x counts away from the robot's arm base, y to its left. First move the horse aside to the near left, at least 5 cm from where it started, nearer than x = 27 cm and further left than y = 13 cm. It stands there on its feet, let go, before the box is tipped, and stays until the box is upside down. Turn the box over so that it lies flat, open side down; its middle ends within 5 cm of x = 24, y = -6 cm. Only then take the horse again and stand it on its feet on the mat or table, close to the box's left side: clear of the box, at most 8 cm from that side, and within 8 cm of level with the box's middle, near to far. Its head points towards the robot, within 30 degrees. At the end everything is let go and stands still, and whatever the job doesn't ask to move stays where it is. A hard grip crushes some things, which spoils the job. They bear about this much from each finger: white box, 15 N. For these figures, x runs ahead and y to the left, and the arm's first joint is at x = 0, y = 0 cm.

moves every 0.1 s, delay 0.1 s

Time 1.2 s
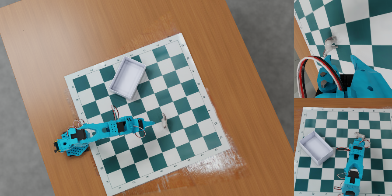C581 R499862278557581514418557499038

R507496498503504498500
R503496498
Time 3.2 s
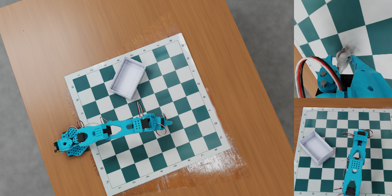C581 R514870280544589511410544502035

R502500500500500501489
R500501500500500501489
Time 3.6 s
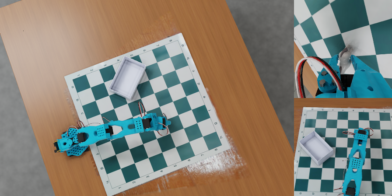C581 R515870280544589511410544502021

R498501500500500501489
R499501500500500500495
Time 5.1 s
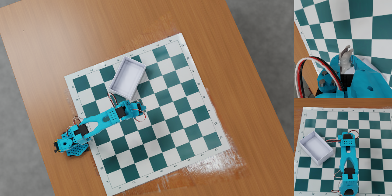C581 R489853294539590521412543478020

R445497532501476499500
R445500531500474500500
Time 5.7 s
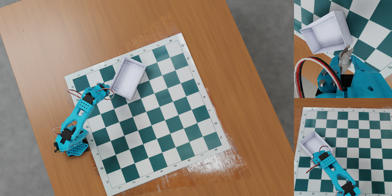C581 R455854313522590537437542435020

R458511524501478500500
R469518517500485500500
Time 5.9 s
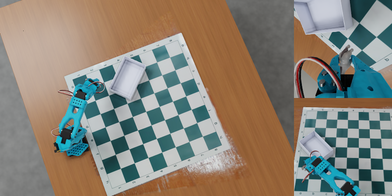C581 R446855318516589542450544426020

R478522511501490500500
R488526505500495500500
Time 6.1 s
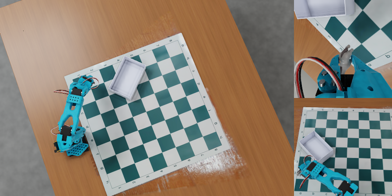C581 R439860322511589544458545421020

R495528501
R498523500
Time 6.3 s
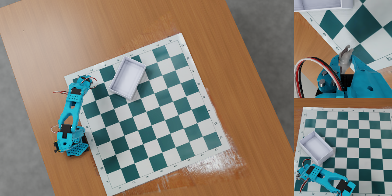C581 R439864322510589545459545420020

R498516500
R497508501
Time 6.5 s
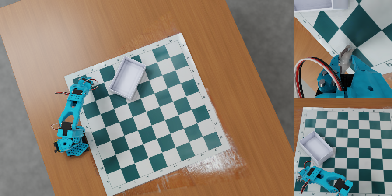C581 R439869322510589544459544420020

R497503501
R497500502
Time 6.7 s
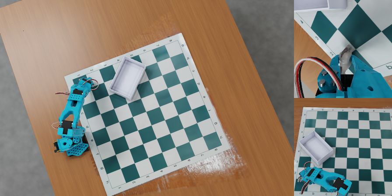C581 R439870322510589544459544420020

R498500501
R498500501
R497500501
hold
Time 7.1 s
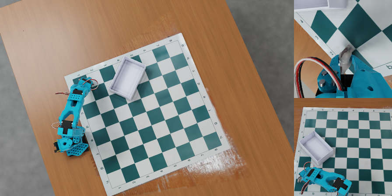C581 R438870322510589544459544420020

hold
hold
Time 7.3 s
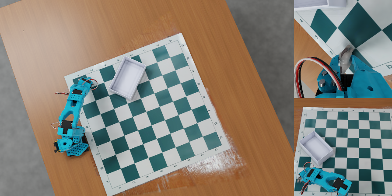C581 R438870322510589544459544420020

hold
R499500500500499500514
R499501498500499500506
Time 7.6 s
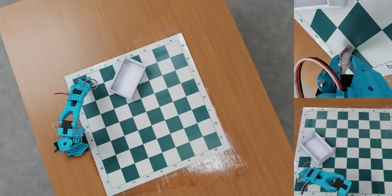C581 R438870322510589544459544420021

hold
hold
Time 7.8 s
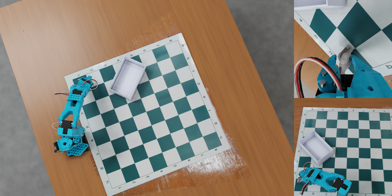C581 R438871322509589544459544420028

R498492495501499500508
R497485489502499499508
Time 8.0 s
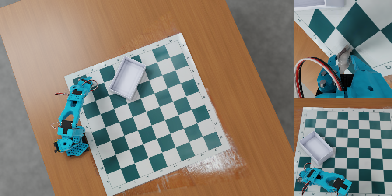C581 R438870321509589544460544420028

R498478486503496497506
R500474485504494495500
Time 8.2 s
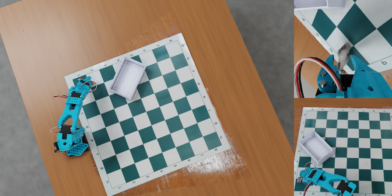C581 R437865318510588547461546420034

R507479491503485488500
R514487495500477480500
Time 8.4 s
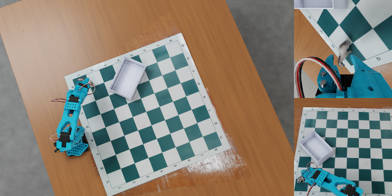C581 R437860317511586550475551418034

R519493498498473476495
R521496500496472474495
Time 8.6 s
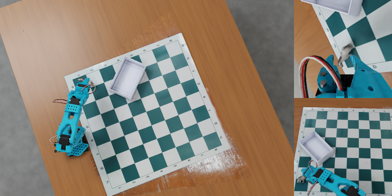C581 R440859316515585551502552414033

R521500501494471474493
R520502502494471474495
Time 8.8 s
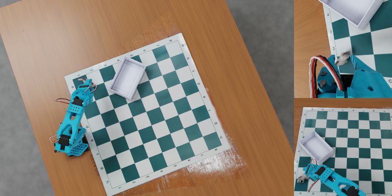C581 R443859316518584551524547415030

R520502501493472474495
R520503500492472474500
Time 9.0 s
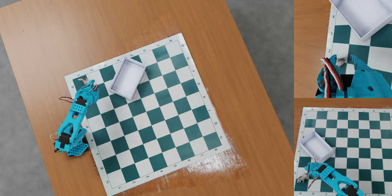C581 R447860316522583552551535422027

R518503500492474477500
R517504500492477479500
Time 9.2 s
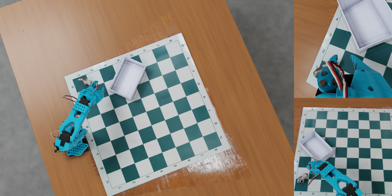C581 R450861316525582552572520434026

R514503500494482483500
R512502500495486487500
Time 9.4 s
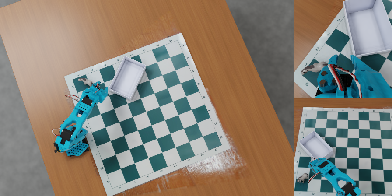C581 R453862316528581552584506446025

R507501500497493493500
R504500499
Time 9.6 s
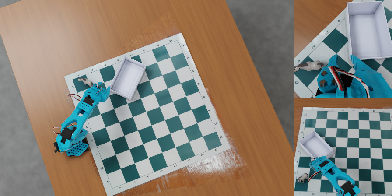C581 R455862316530580552589497454025

R503499499
R503499499
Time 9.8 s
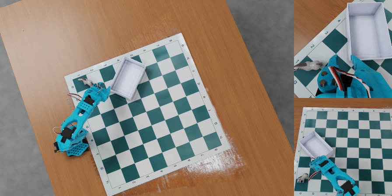C581 R455862316530580552589497454025

R503499499
R502499500
hold
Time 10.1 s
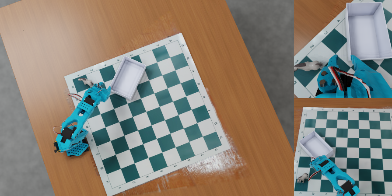C581 R455862316530580552589496454025

hold
hold
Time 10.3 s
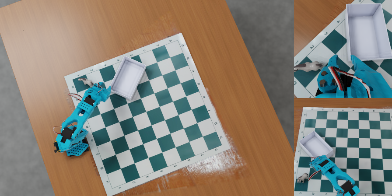C581 R456862316530580552589496454025

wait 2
R503508505
R507515510
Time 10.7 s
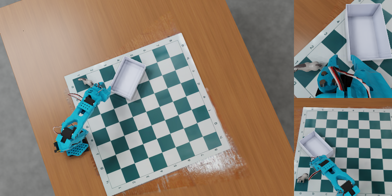C581 R456862318531579553589496454025

R507521512
R507522512
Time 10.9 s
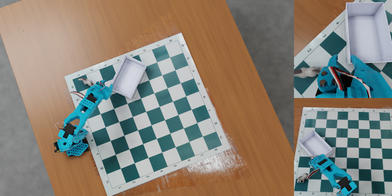C581 R458866320531579553589496454025

R505519509
R504515507
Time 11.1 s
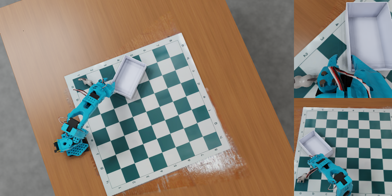C581 R459869322531578554589496454025

R500509504
R495505501499499501500
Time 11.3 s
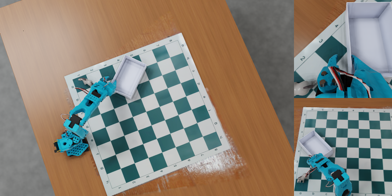C581 R460871324532578554589496454025

R493504500499498501495
R492504501499497501495
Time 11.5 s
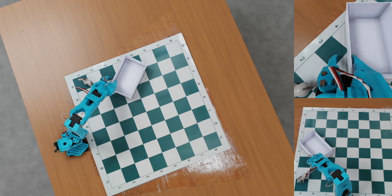C581 R460871324532578554589496454025

R493503500499498501490
R494504499498498501490
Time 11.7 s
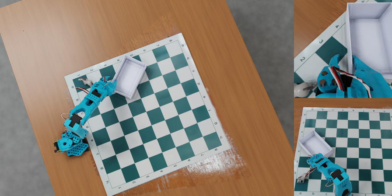C581 R460871325531578555589496454021

R496504498498499501490
R496504498498499501492
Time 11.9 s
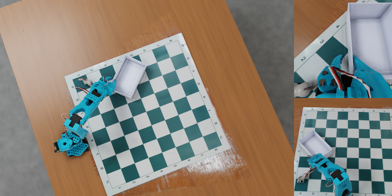C581 R460871325531578555589496455014

R495503499499499501494
R495503499499499501495
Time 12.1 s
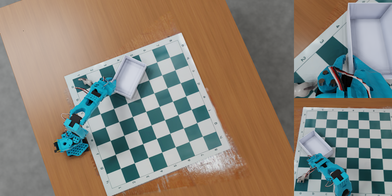C581 R460871325531578555589496455008

R496503499498499501495
R497503498
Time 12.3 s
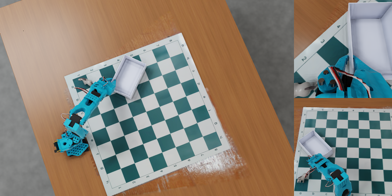C581 R460871325531577555589496455002

R498502499
R498502499
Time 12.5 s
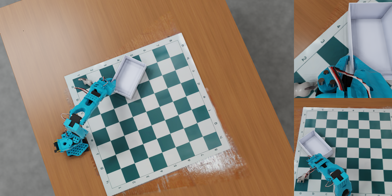C581 R459871325531577555589496455002

hold
R499501500500500500505
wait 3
R500490498502503502500
R501479497504507503500
R507465494513520508500
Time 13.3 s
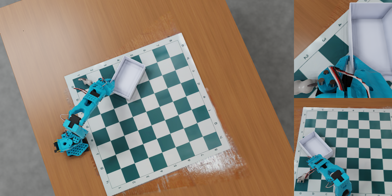C581 R457870323529580552588499453002

R513453492522531512500
R517451489527536514500
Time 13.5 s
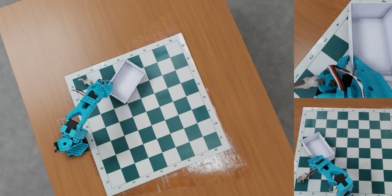C581 R458863321532577556576514437002

R518454486529538515500
R519459482530537515500
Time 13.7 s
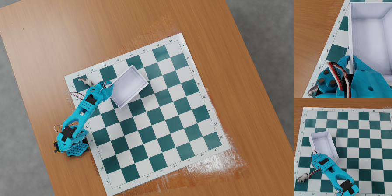C581 R460857319536572559560530426002

R520461480531537515500
R521465476532537515500
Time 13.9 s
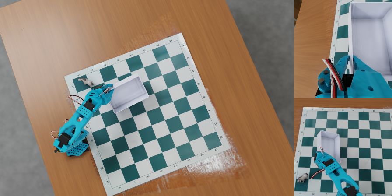C581 R463850315543566561534551421002

R521466474533536514500
R522469472533535513500
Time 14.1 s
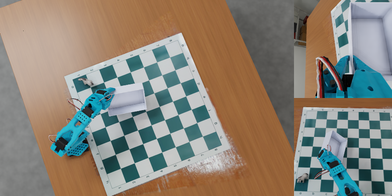C581 R467844309553558562498574432002

R522471471534534512500
R522474469536534511500
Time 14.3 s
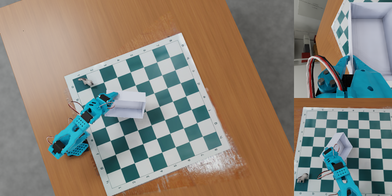C581 R471840304562551560475585454002

R522476467536534510500
R522480465537533507500
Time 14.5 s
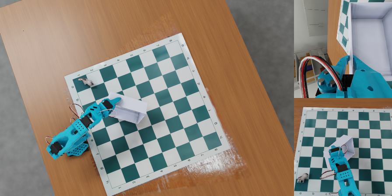C581 R475838298570546554456588482002

R523482464538533504500
R523488461539533502500
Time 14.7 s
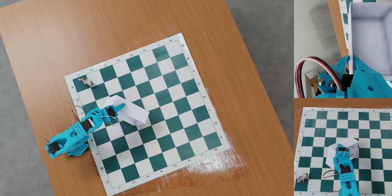C581 R478837293578540549451587508002

R523490459539532500500
R524495457540531498500
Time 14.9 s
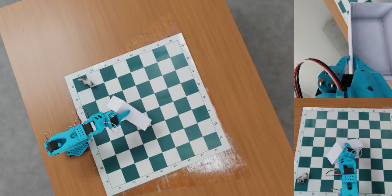C581 R483837285586531539453578542002

R525498455540530496500
R525506454540528494500
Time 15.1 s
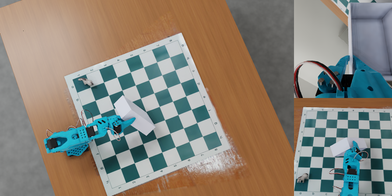C581 R489837275595520523470555577002

R525507454540526491500
R521512458533521490500
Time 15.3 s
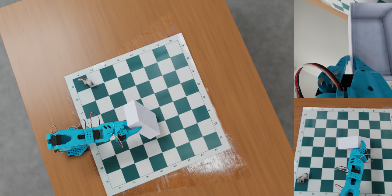C581 R494841266599512510487530594002

R519514462527518489500
R514515473518512491500
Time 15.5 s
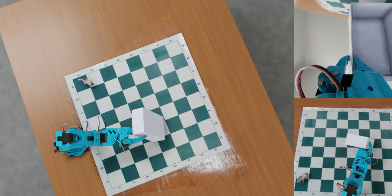C581 R497846260600506499500511599002

R510513482510508493500
R506505488504505496500
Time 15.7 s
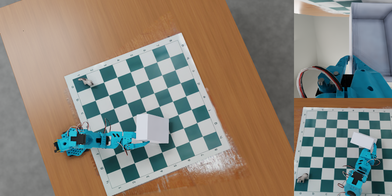C581 R498848257600502496504504600002

R503498492501503498500
R502496493501503498500
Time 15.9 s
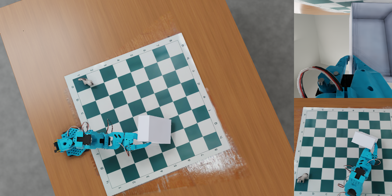C581 R499849257600500495505502600002

R502496492501503498500
R502496492500503497500
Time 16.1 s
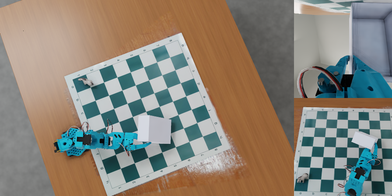C581 R499849257600500495505502600002

R502496493500503497500
R501497495
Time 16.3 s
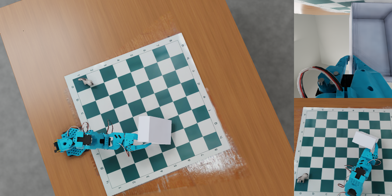C581 R499849256600500494506502600002

R501497497
R501497498
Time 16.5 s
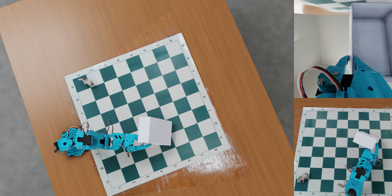C581 R499849255600499493507502600002

hold
hold
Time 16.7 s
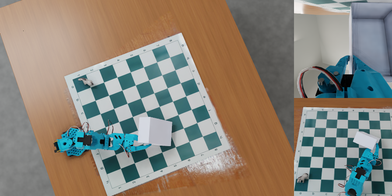C581 R499849255600499492508502600002

hold
hold
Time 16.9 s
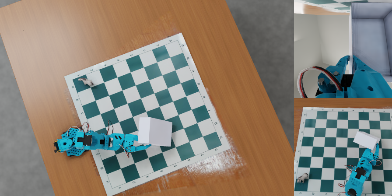C581 R499849255600499492508502600002

R499499500500500500515
R499499501500500500515
R492505502500499501515
